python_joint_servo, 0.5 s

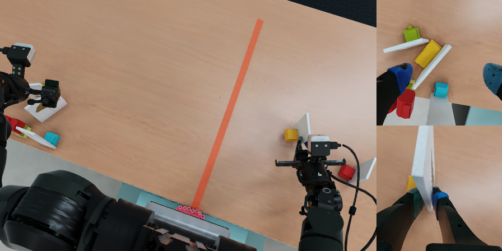R joints 7 26 -15 53 15 19 8, 345 -215 63, 81 27 -52, 34 -94 5, 5. L joints 17 -55 -24 72 -56 -18 59, 223 445 151, 38 5 -92, 17 -98 2, 79. Camera 48 -2 915, 26 9 -96, 34 -94 0
right.servo_j([0.114, 0.446, -0.265, 0.927, 0.267, 0.329, 0.134])
right.gripper.move(0.005)
left.servo_j([0.297, -0.960, -0.422, 1.258, -0.976, -0.319, 1.037])
left.gripper.move(0.079)

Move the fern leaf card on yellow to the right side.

right.servo_j([0.173, 0.421, -0.295, 0.789, 0.232, 0.339, 0.221])
right.gripper.move(0.000)
left.servo_j([0.206, -0.961, -0.342, 1.149, -0.963, -0.315, 1.030])
